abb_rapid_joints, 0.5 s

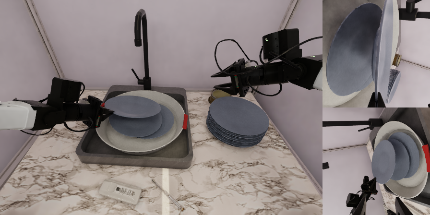R joints 18 86 77 -24 -32 72, 390 -186 289, 52 71 -47, -29 -37 -88, 37. L joints -24 89 50 3 15 -85, 385 191 148, 64 -54 -55, 47 -29 83, 3. Camera -79 1 563, 77 -1 -64, 0 -100 2
T_ROB_R: MoveAbsJ [17.9,86.4,77.2,-24.2,-31.7,71.9], vmax, fine, tool0;
T_ROB_R: g_MoveTo 36.6;
T_ROB_L: MoveAbsJ [-23.7,88.9,50.5,3.3,14.6,-85.2], vmax, fine, tool0;
T_ROB_L: g_MoveTo 2.7;

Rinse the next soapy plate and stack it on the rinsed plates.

T_ROB_R: MoveAbsJ [28.6,105.0,96.5,-13.5,-27.0,79.7], vmax, fine, tool0;
T_ROB_R: g_MoveTo 37.6;
T_ROB_L: MoveAbsJ [-11.3,99.9,79.1,-3.0,48.2,-73.4], vmax, fine, tool0;
T_ROB_L: g_MoveTo 0.0;
